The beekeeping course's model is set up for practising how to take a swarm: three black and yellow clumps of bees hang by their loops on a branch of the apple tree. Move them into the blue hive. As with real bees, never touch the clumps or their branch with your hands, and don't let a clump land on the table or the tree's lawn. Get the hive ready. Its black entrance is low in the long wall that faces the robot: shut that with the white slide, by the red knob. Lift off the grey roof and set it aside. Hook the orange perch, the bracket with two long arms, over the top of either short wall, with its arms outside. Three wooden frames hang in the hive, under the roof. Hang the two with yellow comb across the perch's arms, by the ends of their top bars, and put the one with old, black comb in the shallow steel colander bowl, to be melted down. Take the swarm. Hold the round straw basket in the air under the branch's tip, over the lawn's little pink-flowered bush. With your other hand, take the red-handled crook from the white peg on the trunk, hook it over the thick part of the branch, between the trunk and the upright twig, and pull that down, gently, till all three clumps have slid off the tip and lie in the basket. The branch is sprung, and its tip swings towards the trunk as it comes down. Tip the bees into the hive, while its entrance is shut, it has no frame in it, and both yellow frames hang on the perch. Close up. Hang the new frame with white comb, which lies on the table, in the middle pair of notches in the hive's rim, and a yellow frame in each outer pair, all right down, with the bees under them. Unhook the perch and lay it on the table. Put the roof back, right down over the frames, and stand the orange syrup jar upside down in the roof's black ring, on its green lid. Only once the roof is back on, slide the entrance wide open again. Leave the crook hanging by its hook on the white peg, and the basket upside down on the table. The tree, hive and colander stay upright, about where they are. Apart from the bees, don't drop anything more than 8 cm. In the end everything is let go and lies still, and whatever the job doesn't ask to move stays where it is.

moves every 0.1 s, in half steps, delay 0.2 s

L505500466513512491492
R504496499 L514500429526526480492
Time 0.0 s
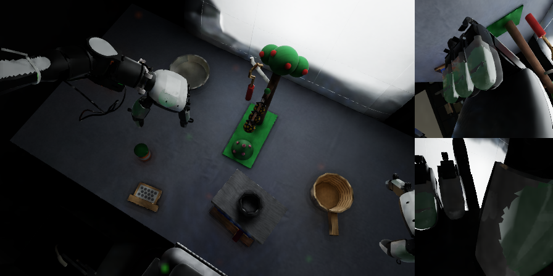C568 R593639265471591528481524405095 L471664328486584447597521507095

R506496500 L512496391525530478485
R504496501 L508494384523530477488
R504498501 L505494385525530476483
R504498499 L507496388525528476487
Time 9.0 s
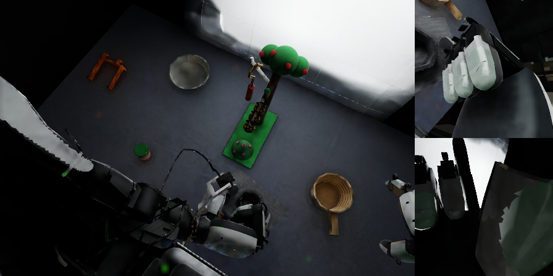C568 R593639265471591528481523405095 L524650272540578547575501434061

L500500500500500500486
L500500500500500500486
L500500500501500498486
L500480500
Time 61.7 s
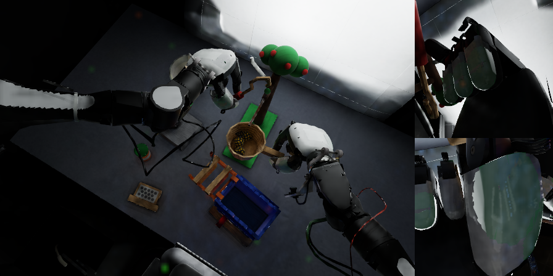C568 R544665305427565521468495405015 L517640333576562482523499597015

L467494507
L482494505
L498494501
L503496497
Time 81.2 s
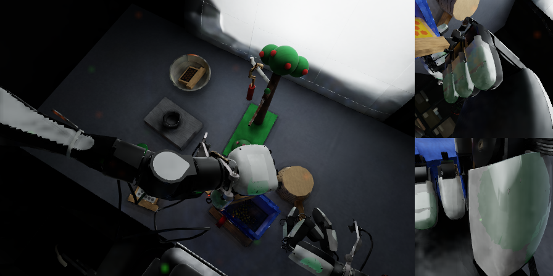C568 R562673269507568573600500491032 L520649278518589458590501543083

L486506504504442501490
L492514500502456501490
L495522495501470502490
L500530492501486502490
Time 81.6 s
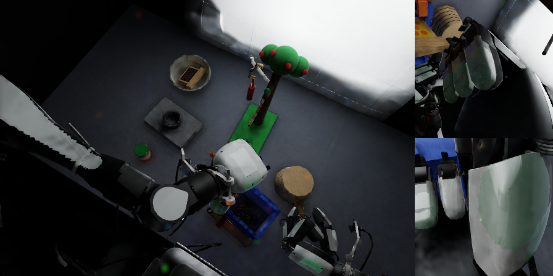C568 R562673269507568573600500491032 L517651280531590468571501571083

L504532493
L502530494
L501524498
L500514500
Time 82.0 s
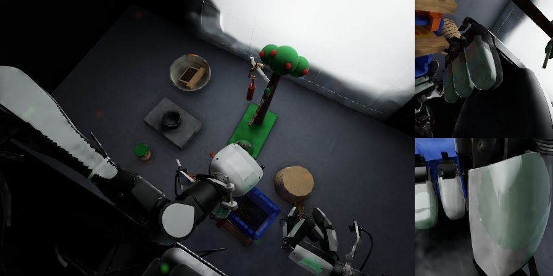C568 R562673269507568573600500491032 L517656279532590471566501575083

L500506500
hold
hold
hold
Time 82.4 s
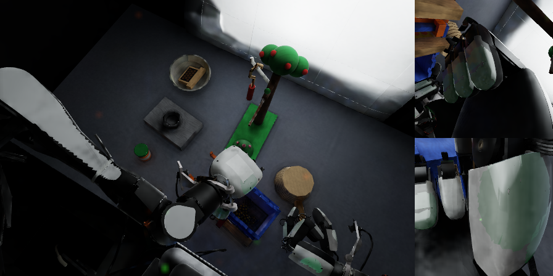C568 R562673269507568573600500491032 L517657279532590471566501575083

L498502499500500500515
L498500499500500500515
L498502499500500500512
L500500500500500500508
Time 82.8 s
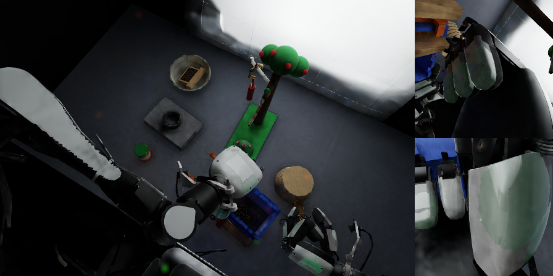C568 R562673269507568573600500491032 L517658279532590471566500575086

L500500500500500500506
L500498500500500500505
L502498501500500500505
hold
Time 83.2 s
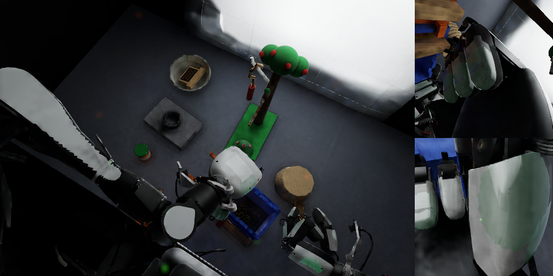C568 R562673269507568573600500491032 L517658279532590471566501575089

L500474500
L500450500
L493426510499500496500
L481416524
L458448546497498495500
L441482562496496493500
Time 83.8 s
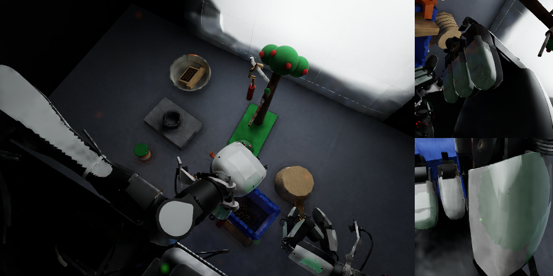C568 R562673269507568573600500491032 L516646279531590470569501573089

L445526555497494497500
L458548546500492500500
L477538523
L489516509
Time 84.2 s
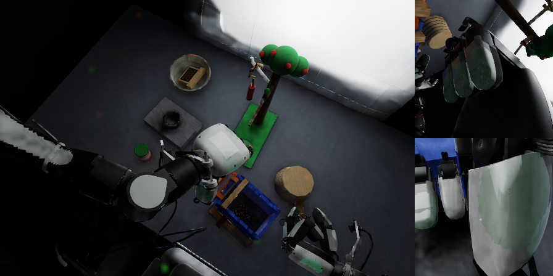C568 R562673269507568573600500491032 L509648287536587467567500574089

L497502503
hold
hold
hold
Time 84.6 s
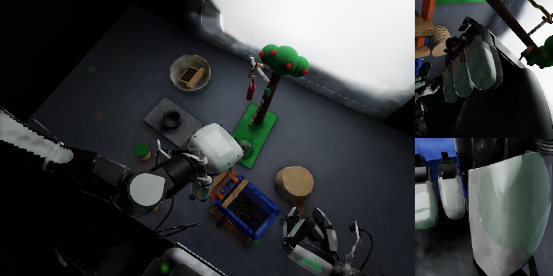C568 R562673269507568573600500491032 L508650288535588468567501574089

L500518500
L498536501
L496544501
L499544498
L501526496501502502475
L501512496501500502475
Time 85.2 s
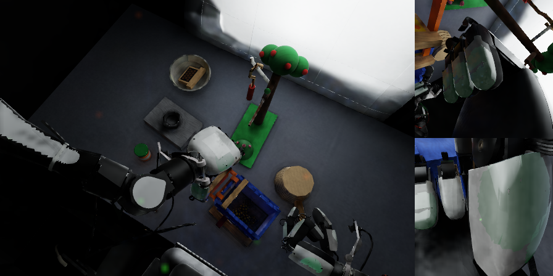C568 R562673269507568573600500491032 L507656288536588468567500574089

L503502497500500500482
L501502498500500500486
L501502498500500500486
L501502498500500500486
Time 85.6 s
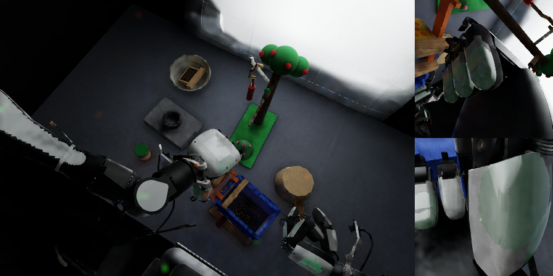C568 R562673269507568573600500491032 L507658288535588468567500574083

L501472498
L498442499
L502420501
L503414505
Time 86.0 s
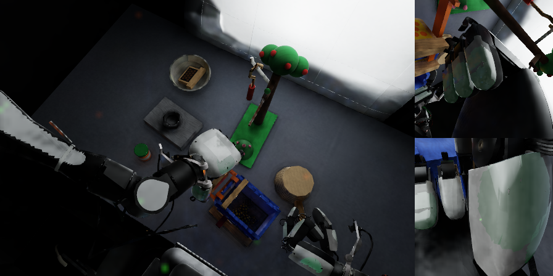C568 R562673269507568573600500491032 L507654288533589468567502574083

L522420488499518496490
L543428466497538495490
L560440450495550495490
L568452444495556495490
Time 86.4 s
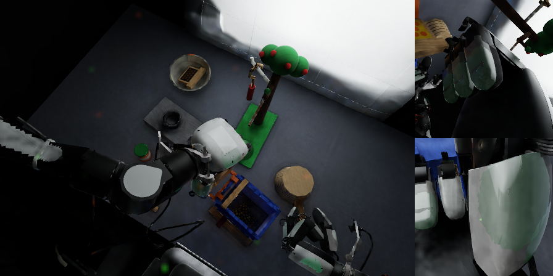C568 R562673269507568573600500491032 L510640285528590466577501564083

L572484443495558495490
L574510438493558496490
L556538447494548498490
L546550455494534498490
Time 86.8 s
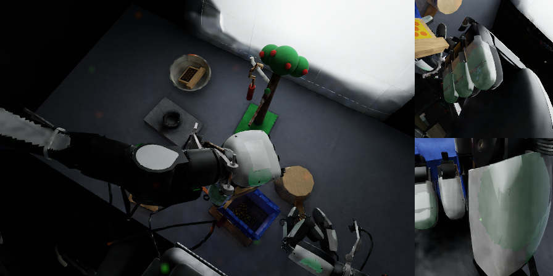C568 R562673269507568573600500491032 L522636276513589457596500529083

L524536474498520499490
L511514489500508500490
L503500497
hold
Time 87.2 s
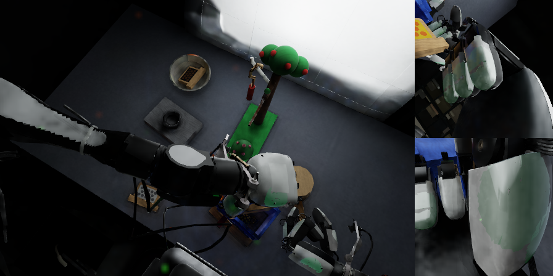C568 R562673269507568573600500491032 L527643270506588453599501514083

hold
L501508502504500501490
L501520502506500500490
L500530500
L498534499
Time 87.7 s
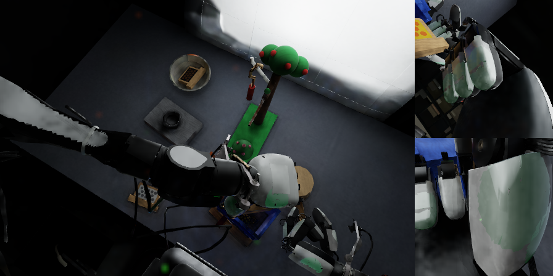C568 R562673269507568573600500491032 L528644270507588454599500515083

L503526497501482502490
L506516493502462501490
L510510488506450502490
L510506480506446502490
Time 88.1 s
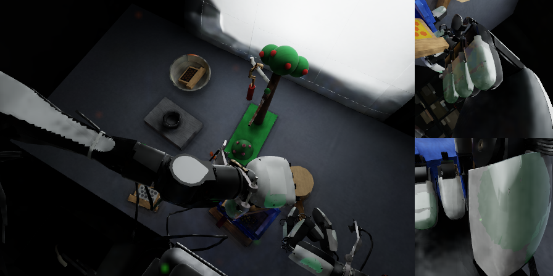C568 R562673269507568573600500491032 L528649271513588454596501529083

L513506475504442501490
L513506475504442501490
L513514475502458501490
L513520475502474501490
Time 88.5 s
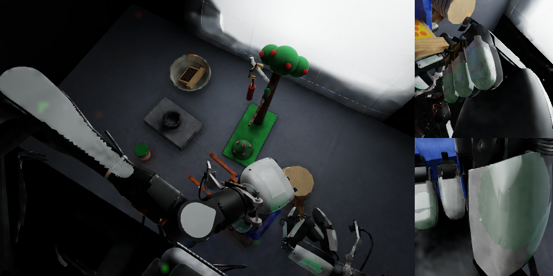C568 R562673269507568573600500491032 L529650269529589465575502566083

L509530482500488500490
L506532487
L502528492
L501522498
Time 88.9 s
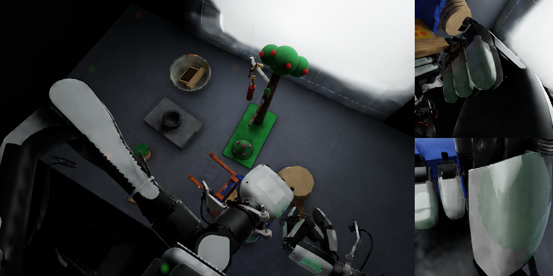C568 R562673269507568573600500491032 L530656267533589470566501575083

L500512500
L500506500
hold
hold
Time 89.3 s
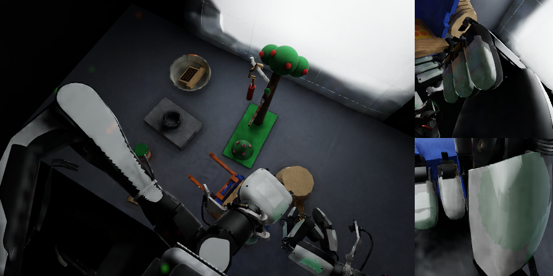C568 R562673269507568573600500491032 L531657267533589470567500574083

hold
hold
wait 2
L498502501500500500515
L498500501500500500515
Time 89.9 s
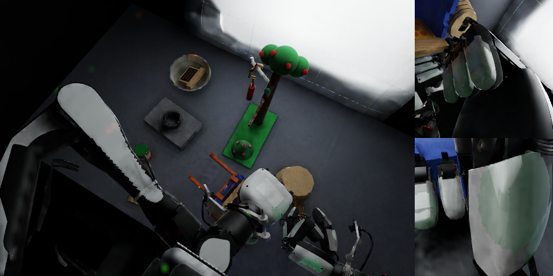C568 R562673269507568573600500491032 L531657267533589470567500574083

L498500501502500501512
L500498500500500500508
L501498498500500500506
L502498501500500500505
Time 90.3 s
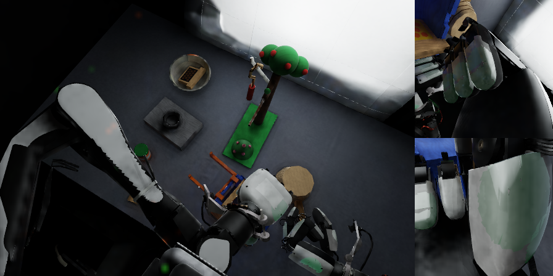C568 R562673269507568573600500491032 L531658267533589470567500574088

L502498499500500500505
hold
R489490466499490496507 L500472500
R479480434496480493507 L500444500
R466468407491474493510 L473440522505506504500
R467456403492474492509 L441452546509510511500
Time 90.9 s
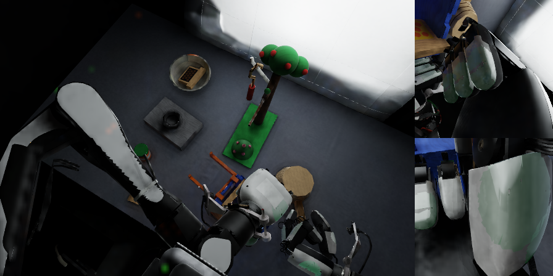C568 R558673263503569572600498499033 L530654266531590469567502574089

R455446408491474495513 L415466567512508518500
R445440416492474498511 L403470581511506520500
R427432442495482505515 L401470586514506518500
R415432464496488507513 L398470588514504518500
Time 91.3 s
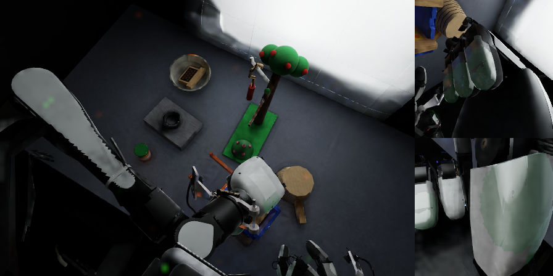C568 R547663243490573567598495520042 L516646276516596476576504565089

R403436498499496512516 L395470585512504518500
R398442521498502514514 L396470583512504518500
R394450539498506514516 L394470582512504516500
R391456546499506512513 L394470582512502516500
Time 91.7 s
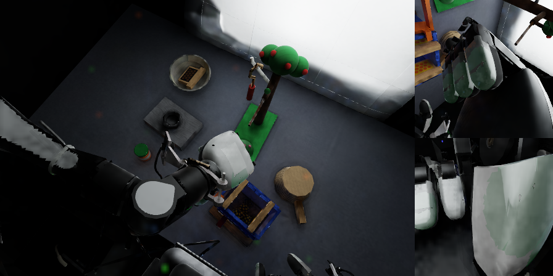C568 R532653243484574565597501522052 L500641288501599483581509558089

R388464543498504508516 L392470580510502515500
R383470538496502505513 L393470578510502515500
R375480525498500493518 L398474573508500515500
R371488516501496482515 L402476568509498513500
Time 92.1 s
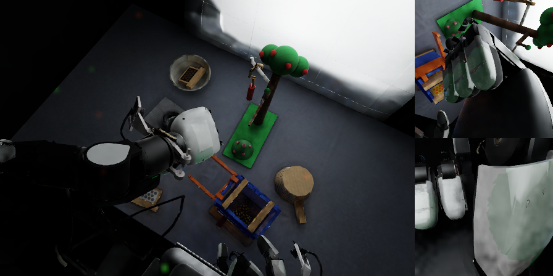C568 R513647252485576564598506517064 L482636301484599495585516549089

R390494507515498469519 L436486542503494505500
R411496506528500460516 L469496514497490497500
R439504502525504461517 L489500503498494499500
R460496501521506483513
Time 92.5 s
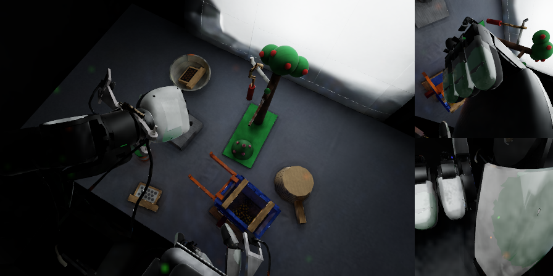C568 R495646256502571571597482515080 L470633310478598498584520551089

R470486512534512491510
R467496528544524498507
R460512539542534508505
R440548543523536521505
